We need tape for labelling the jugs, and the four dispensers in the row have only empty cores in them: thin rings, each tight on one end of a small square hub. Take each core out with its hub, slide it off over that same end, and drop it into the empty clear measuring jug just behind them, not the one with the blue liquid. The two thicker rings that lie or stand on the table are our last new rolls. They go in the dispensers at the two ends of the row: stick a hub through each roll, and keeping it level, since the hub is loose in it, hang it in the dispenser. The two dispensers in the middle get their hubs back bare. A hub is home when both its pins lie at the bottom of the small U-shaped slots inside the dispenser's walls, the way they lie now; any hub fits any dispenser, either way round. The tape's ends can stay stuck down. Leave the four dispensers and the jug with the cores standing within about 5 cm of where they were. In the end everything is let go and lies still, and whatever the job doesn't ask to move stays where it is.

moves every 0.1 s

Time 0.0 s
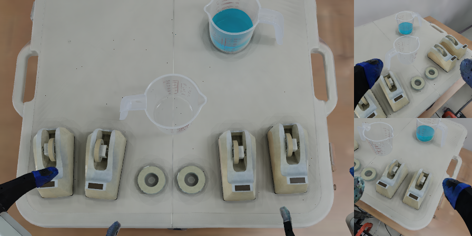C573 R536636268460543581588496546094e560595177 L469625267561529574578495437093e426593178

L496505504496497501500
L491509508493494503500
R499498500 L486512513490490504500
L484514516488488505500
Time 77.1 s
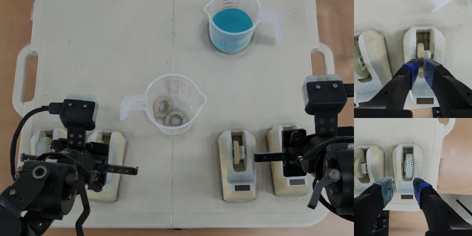C573 R538651288498590543600501504022e566605219 L460668288506592540599499488006e427606224

R489473500512491508500 L495469503
R486485495512489509500 L502457506501502500494
R486493494512489510500 L509451506501503499494e495495506
R486497494511489510500 L528454507500509496494e505499513
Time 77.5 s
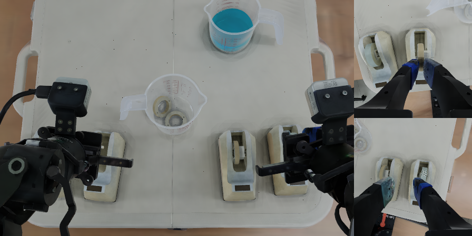C573 R532644288479579557597512520022e570603212 L461653288507593537599498486006e425604227

R487499494511490509500 L541460506498513493494
R487499494512490510500 L548465506497516492495
R486499493511489510500 L544469506497515493495
R488501493510490509500 L531478505498510495494
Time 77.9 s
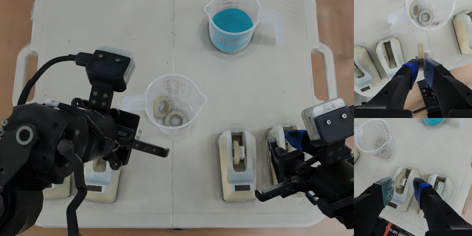C573 R526642286461565565591520536022e571601205 L477641289522593530594488469006e430603235

R488501494511490510500e497501488 L520486504499506497495
R488501494511490510505e496502491 L508495501499503499495
R488501495511491510505 L504497501e494491507
R487500495511490510500 Le491490506
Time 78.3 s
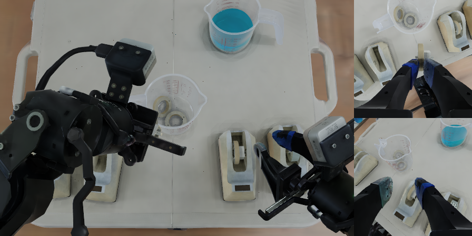C573 R521640285441543568580524555026e570602202 L484637289527593526591483463006e431602240

R486501493510490510500 L495499502
R486500494511490510500 L497500502
R486500495511490510500 L498500501
R486499496511490510500
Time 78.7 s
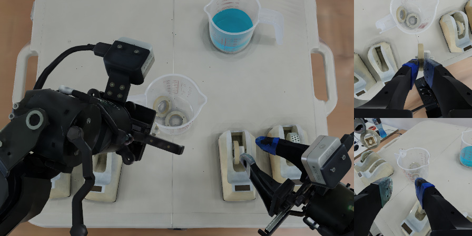C573 R516640282426523563567524570026e568604204 L483637290526593527592485463006e430600240

R486498496511490511500e498504518 Le494493503
R485498496511489511500e498503522 Le493492504
R485500495511488509500
R485499498512490510500
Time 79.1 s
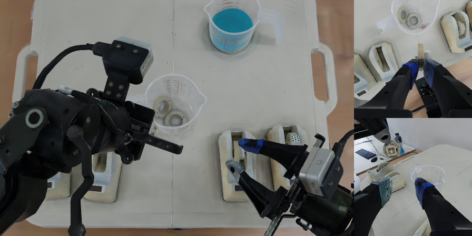C573 R510638280415500553552518583026e566606212 L483637290526593527592485463006e429599241

R482499497511490511500
R476500500510490510505e484506534
R471500504510490509505e479505539
R464503510507493504500
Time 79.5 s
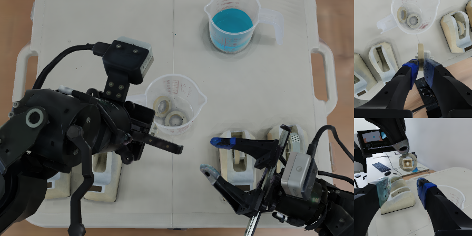C573 R500638280410482540539511591031e558609223 L483637290526593527592485463006e429598241

R461505516 Le496494503
R471504511 Le496494503
R482503506
R493503502
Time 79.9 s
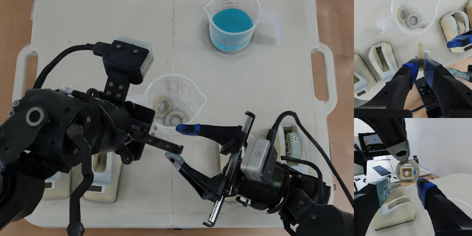C573 R491638284410479539538511592031e550611229 L483637290526593527592485463006e428597242

R497502500
R498502499
R498502499
R498501499
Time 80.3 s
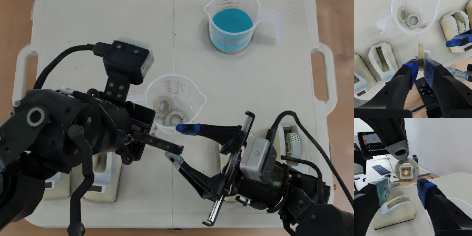C573 R490639284410480539538510592031e550611229 L483637290526593527592485463006e428597242

hold
hold
hold
hold
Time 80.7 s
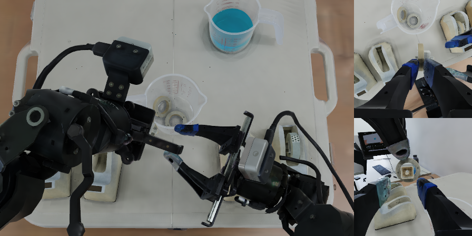C573 R490639284410480539538510592031e550611229 L483637290526593527592485463006e428597242

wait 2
R495500503503501498500
R490500506506501497500
R489499506504501499500
R491500505
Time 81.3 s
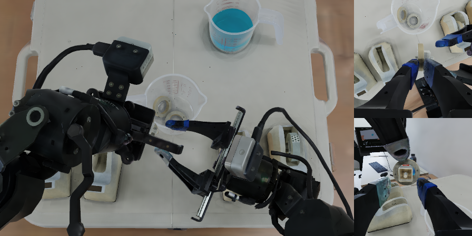C573 R487640286410481539539505592031e547611231 L483637290526593527592485463006e428597242

R494500503
R495500503
R497500502
hold
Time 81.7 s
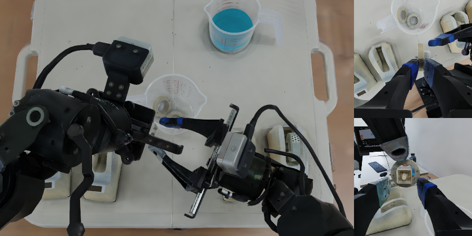C573 R485640287410482539539505592031e545611232 L483637290526593527592485463006e428597242

R500499500500500500469e503497504
R500498500501500500469e504497504
R500499498501498500483
R500498500500500501484
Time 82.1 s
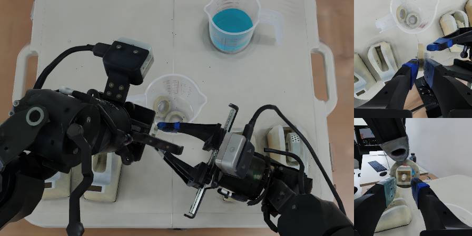C573 R485640287410482539539503592017e546611233 L483637290527593526591484463006e428597242

R501498501500500501484
R503499499 L498500501
R504499498 L496501501
R505498497 L494501502e494495501
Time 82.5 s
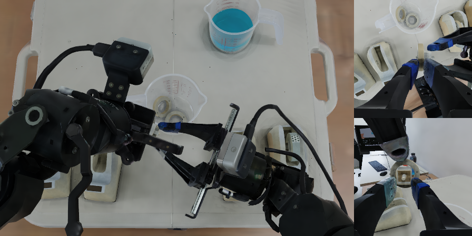C573 R485640287409482538538503592017e547611233 L483637290528592526591483463006e427597242

R506498498 L492502503e494494500
R505498498 L490502504
R505498498 L491502503
R502498499 L497501500
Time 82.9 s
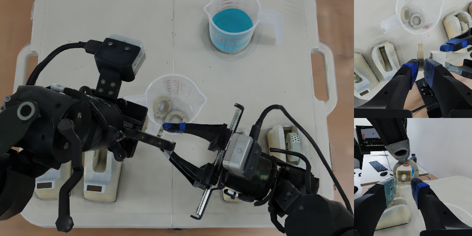C573 R486639286409481538538502592017e548610232 L481638291526593527592484463006e426596242

hold
hold
hold
R511498495 L506504508503501501494
R521497491 L512508516507502502494
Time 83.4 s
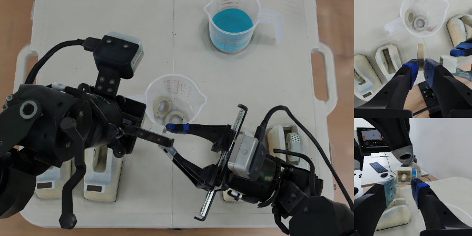C573 R489638285409481538538503593017e551610231 L480639293524592530592488463006e427596243

R536494489501502502490 L523515523509503503494
R544488489502503504490 L528521527510504503494
R545487491503504505490 L525524523508503503494
R541486493503504505490 L519525518506502502494
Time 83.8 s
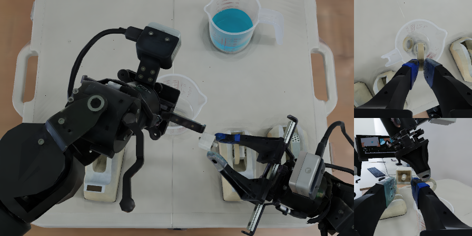C573 R505634281412474540541502591017e560607226 L489647304522588542591497459006e436599246

R528490495502503503490 L513519512503502501494
R517494497502502502490 L508513506501501501494
R507497498 L504506502
R502500500e502497503 L504502499
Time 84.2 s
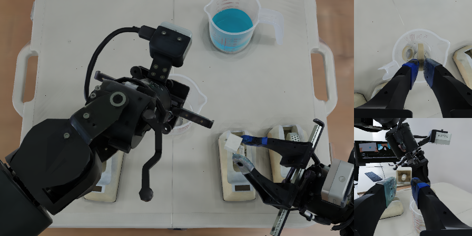C573 R512631280414470542543502590017e564606224 L491651307521587544591499459006e440600247

Re502498504 L504500499
R500502499 L504500499
R502500502 L504500499
L503500499
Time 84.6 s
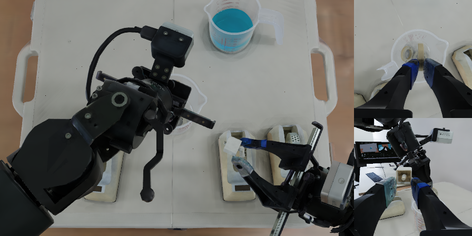C573 R511631279414470542543502590017e564605224 L492651307521587544591499458006e441600247

hold
hold
hold
hold
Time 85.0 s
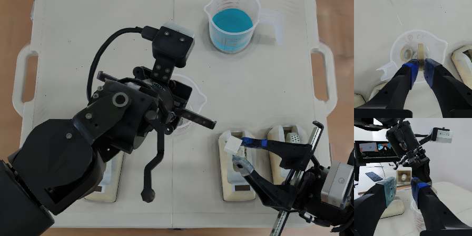C573 R512632280414470542543502590017e564605225 L492651307522587544591499458006e441601247

hold
L498511500
L495522500
L494519497499499501520
L497509496499499501520
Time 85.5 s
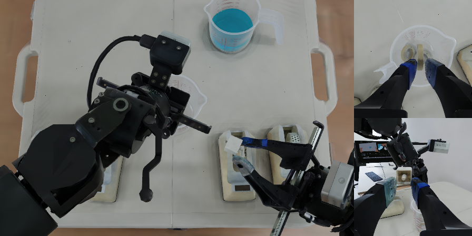C573 R512632280414470542543502590017e564605225 L491656307521587544591499458017e442602246

L500501499500500500514
L500500500
hold
hold
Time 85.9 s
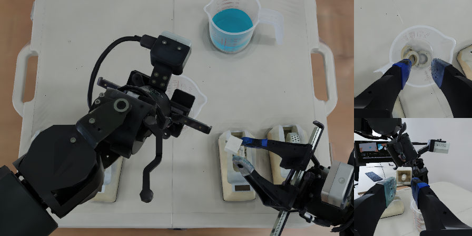C573 R512632280414470542543502590017e564605225 L491656307521587545591499458025e441602246

hold
R493502499 L500486500
R486505499 L500472500
R473509499 L499454495498502499500
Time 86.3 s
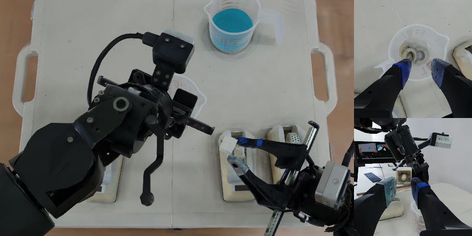C573 R509632280415469542544501590017e562607225 L491651304521589541590499457025e440600247

R463514499 L494446487494502500500
R459513502499500498490 L491447477490504500500
R459511507500501495490 L490452467487506500500
R466507511501502494490 L489470467487505501500
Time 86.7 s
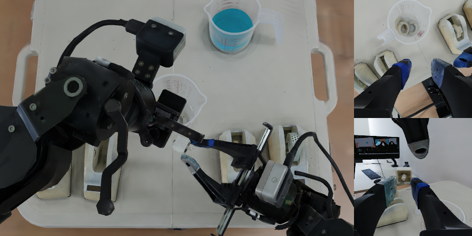C573 R494637282414474544545500589017e554610227 L488633293522595523587492452025e433593250

R472504512501503493490 L492483472488504500500
R482502509501502494490 L496498484493502500500
R488498506501501498490 L498506497
R494498503 L499505500e495492502
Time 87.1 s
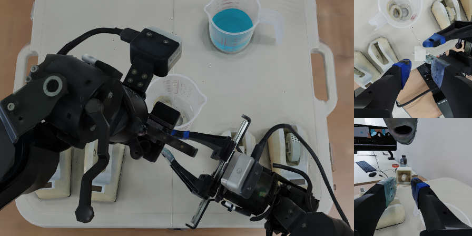C573 R487639285413479546547496588017e551611228 L487632287523596514586487450025e431592250

R497499501 L499503499e495491503
L496499502
L497498503
L497499502
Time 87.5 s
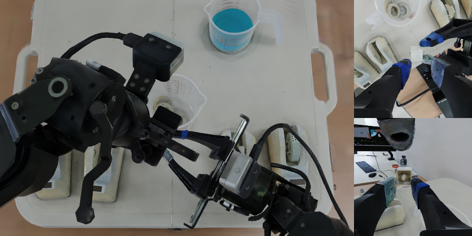C573 R487639285414479546547496588017e551611228 L487632286523596514586487450025e430590251

L498499502
hold
hold
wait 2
L499506500499499501500
